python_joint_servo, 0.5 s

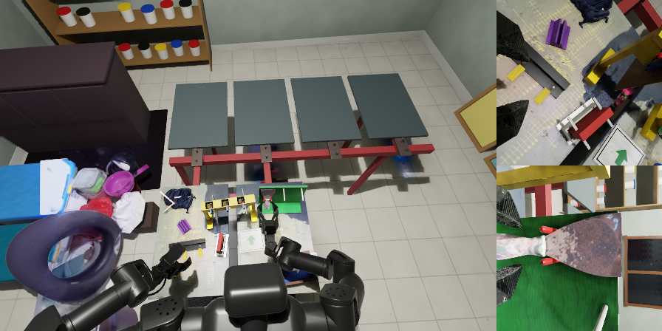R joints -30 -31 83 -86 -46 -23 -63, 510 -100 107, 97 -3 -22, -3 -100 0, 48. L joints -49 113 -83 -152 66 31 13, 256 306 180, 46 -20 -87, -64 -75 -16, 49. Camera 66 -2 1351, 48 0 -88, -4 -100 -2
right.servo_j([-0.518, -0.543, 1.443, -1.503, -0.800, -0.405, -1.092])
right.gripper.move(0.048)
left.servo_j([-0.851, 1.966, -1.455, -2.649, 1.144, 0.541, 0.233])
left.gripper.move(0.049)

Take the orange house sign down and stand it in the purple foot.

right.servo_j([-0.478, -0.627, 1.484, -1.685, -0.754, -0.371, -1.180])
right.gripper.move(0.049)
left.servo_j([-0.682, 1.935, -1.357, -2.706, 0.442, 0.622, -0.048])
left.gripper.move(0.030)
